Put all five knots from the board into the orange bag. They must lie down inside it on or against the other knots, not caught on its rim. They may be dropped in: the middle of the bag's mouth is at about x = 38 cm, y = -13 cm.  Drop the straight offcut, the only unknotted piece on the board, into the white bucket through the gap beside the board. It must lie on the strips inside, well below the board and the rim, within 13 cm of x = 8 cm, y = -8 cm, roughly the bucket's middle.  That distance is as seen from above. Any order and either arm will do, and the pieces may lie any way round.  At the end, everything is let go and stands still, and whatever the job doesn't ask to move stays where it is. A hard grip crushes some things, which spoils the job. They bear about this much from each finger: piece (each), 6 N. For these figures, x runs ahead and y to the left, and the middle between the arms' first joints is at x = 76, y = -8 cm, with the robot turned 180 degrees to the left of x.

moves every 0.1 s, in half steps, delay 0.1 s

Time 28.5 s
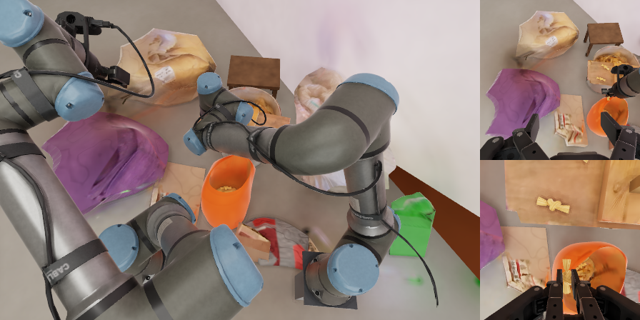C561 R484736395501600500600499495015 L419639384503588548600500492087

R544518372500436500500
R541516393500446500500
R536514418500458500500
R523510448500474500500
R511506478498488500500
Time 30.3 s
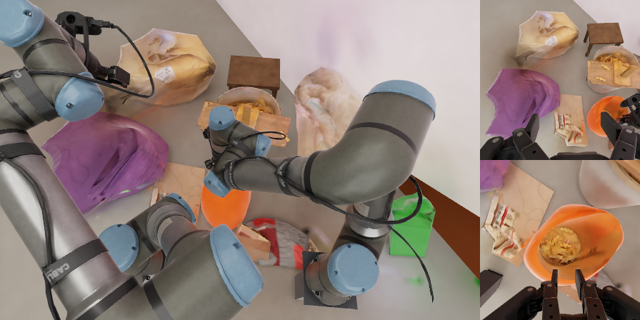C561 R492739371500600499593500536028 L419639384503588548600500492087

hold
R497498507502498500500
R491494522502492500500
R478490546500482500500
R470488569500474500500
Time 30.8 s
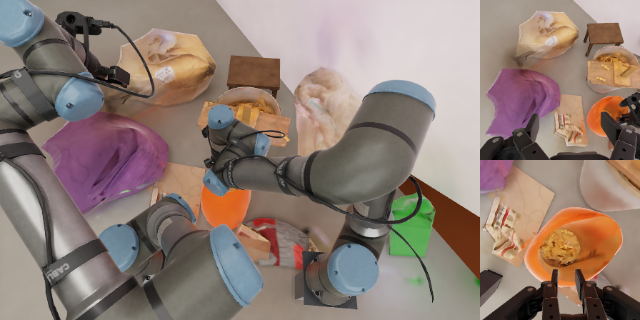C561 R491737375500600500592500540028 L419639384503588548600500492087

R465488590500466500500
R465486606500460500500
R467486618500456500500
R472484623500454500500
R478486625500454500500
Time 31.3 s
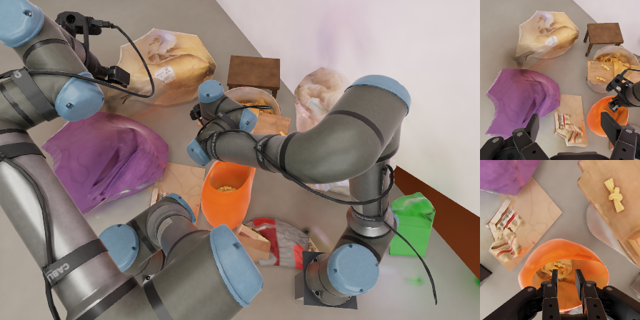C561 R483734398500600500575500566028 L419639384503588548600500492087

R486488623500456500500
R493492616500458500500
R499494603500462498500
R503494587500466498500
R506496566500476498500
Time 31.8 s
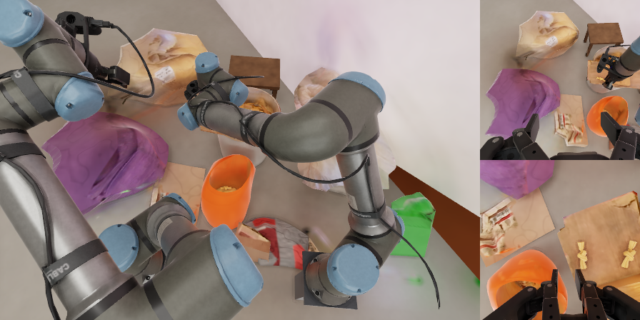C561 R481731423500600500550500587028 L419639384503588548600500492087

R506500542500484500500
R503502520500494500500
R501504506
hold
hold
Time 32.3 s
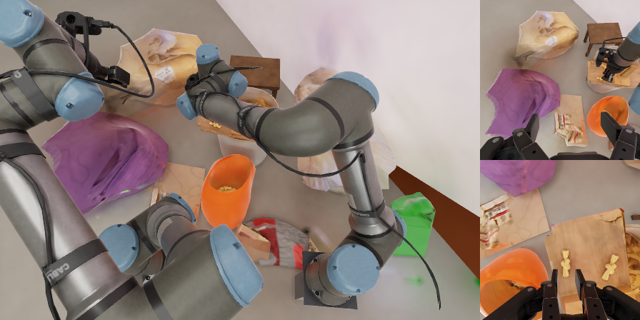C561 R481731428500600500544500590028 L419639384503588548600500492087

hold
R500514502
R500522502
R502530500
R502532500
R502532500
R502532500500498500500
